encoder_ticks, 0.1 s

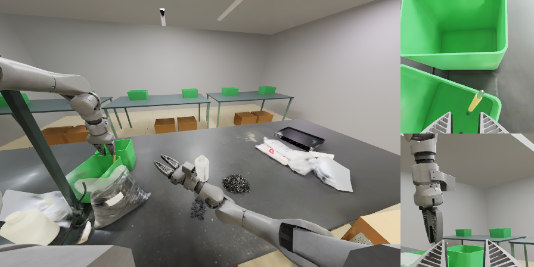R joints -51 -16 -63 -70 32 37 14, 366 244 262, 46 85 25, 88 -47 -2, 43. L joints -55 53 152 -63 -134 60 21, 429 567 252, 19 24 -95, 24 -95 -19, 29. Base. Camera -107 28 693, 87 0 -49, 0 -100 1
1468,1866,1334,1255,2407,2467,2207,43,1418,2646,3774,1336,519,2725,2285,29,0,0,2048

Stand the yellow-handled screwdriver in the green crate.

1468,1866,1334,1255,2407,2467,2207,44,1387,2639,3774,1337,501,2757,2304,30,0,0,2048
